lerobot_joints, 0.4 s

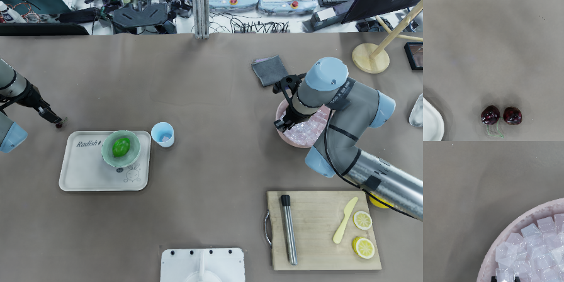R joints 44 -66 95 -83 119 32, 505 -296 84, 0 0 -100, 41 -91 0, 19. L joints -60 -107 -79 -112 -128 -173, 585 531 65, 0 0 -100, 73 69 0, 76. Camera 198 -31 823, 34 -1 -94, -2 -100 0
{"right_j1.pos": 43.8, "right_j2.pos": -66.3, "right_j3.pos": 95.3, "right_j4.pos": -83.2, "right_j5.pos": 118.5, "right_j6.pos": 32.4, "right_grip.pos": 22, "left_j1.pos": -59.8, "left_j2.pos": -107.0, "left_j3.pos": -79.4, "left_j4.pos": -111.6, "left_j5.pos": -127.7, "left_j6.pos": -173.2, "left_grip.pos": 87}

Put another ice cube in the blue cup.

{"right_j1.pos": 45.2, "right_j2.pos": -60.9, "right_j3.pos": 102.8, "right_j4.pos": -96.9, "right_j5.pos": 119.3, "right_j6.pos": 31.9, "right_grip.pos": 0, "left_j1.pos": -59.8, "left_j2.pos": -107.0, "left_j3.pos": -79.4, "left_j4.pos": -111.6, "left_j5.pos": -127.7, "left_j6.pos": -173.2, "left_grip.pos": 87}
